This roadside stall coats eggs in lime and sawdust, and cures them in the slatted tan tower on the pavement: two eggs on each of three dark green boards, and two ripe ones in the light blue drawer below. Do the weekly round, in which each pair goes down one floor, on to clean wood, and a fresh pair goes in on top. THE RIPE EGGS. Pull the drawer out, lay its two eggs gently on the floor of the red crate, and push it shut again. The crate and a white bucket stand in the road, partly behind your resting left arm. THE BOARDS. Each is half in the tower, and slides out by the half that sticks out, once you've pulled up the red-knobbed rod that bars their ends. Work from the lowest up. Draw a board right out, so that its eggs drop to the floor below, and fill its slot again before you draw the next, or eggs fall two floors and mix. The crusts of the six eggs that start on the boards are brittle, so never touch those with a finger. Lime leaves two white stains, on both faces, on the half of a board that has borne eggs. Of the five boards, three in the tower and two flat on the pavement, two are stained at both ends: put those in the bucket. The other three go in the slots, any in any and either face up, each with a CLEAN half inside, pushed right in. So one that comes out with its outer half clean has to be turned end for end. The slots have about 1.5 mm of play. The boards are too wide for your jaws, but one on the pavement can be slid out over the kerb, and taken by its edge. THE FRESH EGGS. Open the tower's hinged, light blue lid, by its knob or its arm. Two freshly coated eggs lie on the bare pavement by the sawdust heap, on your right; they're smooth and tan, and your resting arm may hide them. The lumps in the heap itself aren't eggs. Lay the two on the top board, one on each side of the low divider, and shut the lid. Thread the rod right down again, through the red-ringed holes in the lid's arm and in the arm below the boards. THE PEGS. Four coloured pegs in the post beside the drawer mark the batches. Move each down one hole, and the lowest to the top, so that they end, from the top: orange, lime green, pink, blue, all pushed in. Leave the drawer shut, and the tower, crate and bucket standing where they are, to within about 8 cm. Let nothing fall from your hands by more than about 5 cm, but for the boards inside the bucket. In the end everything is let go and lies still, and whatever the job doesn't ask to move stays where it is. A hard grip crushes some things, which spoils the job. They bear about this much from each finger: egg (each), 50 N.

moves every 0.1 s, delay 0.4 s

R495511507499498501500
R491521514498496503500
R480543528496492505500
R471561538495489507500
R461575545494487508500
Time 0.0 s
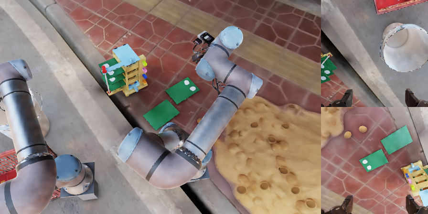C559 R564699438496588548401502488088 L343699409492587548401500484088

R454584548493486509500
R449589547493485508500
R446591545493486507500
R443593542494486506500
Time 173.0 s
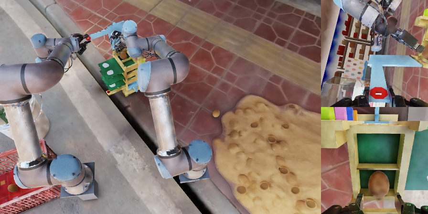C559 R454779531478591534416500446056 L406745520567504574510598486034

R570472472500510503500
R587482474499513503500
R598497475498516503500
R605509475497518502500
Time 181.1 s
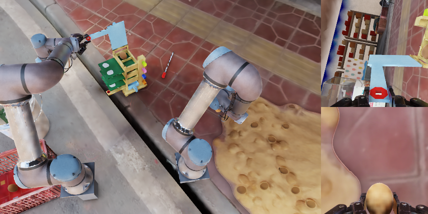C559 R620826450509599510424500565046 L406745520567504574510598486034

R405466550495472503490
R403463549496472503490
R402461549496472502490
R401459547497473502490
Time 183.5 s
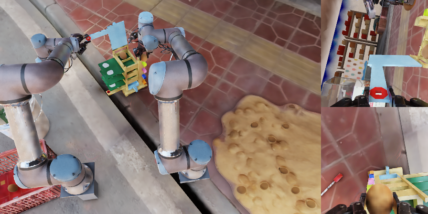C559 R486768506496600507410499455046 L406745520567504574510598486034

R476548521
R485553516
R491554511
R495552506
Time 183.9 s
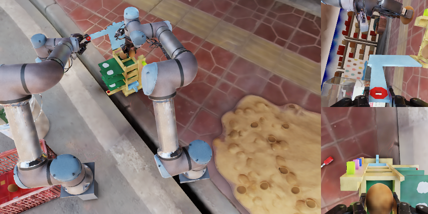C559 R469767511495600508415500447046 L406745520567504574510598486034

R498551503
R499544501
R499537500
R500526500
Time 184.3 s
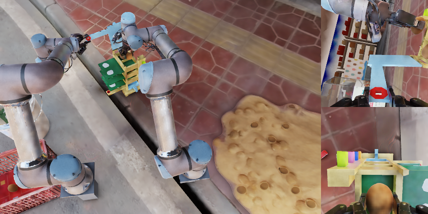C559 R464778515494599509416500445046 L406745520567504574510598486034

R500517500
R500510500
R500506500
R500504500
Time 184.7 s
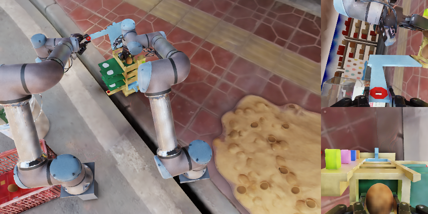C559 R464788516494599509416500445046 L406745520567504574510598486034

hold
hold
hold
hold
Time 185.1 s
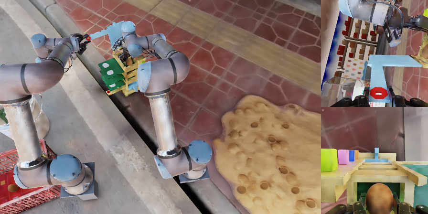C559 R464792516494599509416500445046 L406745520567504574510598486034

hold
hold
hold
hold
R500498500
R500498501
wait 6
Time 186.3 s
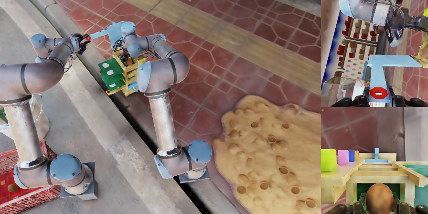C559 R464792515495599509416500446046 L406745520567504574510598486034

R500500500500500500514
R500500500500500500511
R500487500500500500511
R500474500500500500511
R500455499500500500510 L503501496503500503490
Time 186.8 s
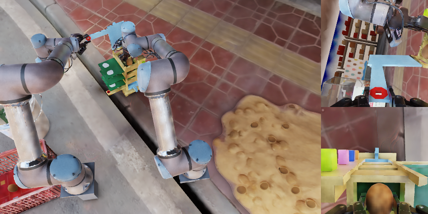C559 R464792516495599509416500445046 L406745520567504574510598486034

R500441498 L505500491507500505490
R506438490 L512500481515500510490
R512438481 L518500472521500515490
R518445472 L523502464528500519490
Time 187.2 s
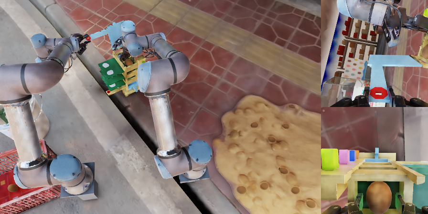C559 R464789516495599509416500445057 L406745520567504574510598486034

R523452464 L526505459532500522490
R529463476502494498500 L528510457534499524490
R534472490505488496500 L529514456535499525490
R550481513510476491500 L529519457536499525490
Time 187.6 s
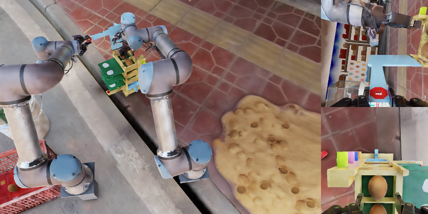C559 R465775514495599509416500445056 L408745517567501574503600496034

R564487533515466487500 L528523457536499525490
R577497545517458482500 L527528459536500525490
R585505552517453479500 L525532461536500525490
R590517553515450475500 L523537464536500525490
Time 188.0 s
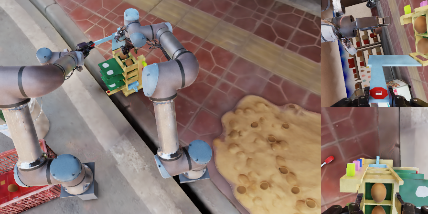C559 R472765508495599510419502442056 L415746507568493573484596524034

R592527552512449473500 L522540467537500525490
R590540547509449470490 L519544470537499525490
R587552543506449469490 L517547473537499525490
R580563536503449468490 L514549478537499525490
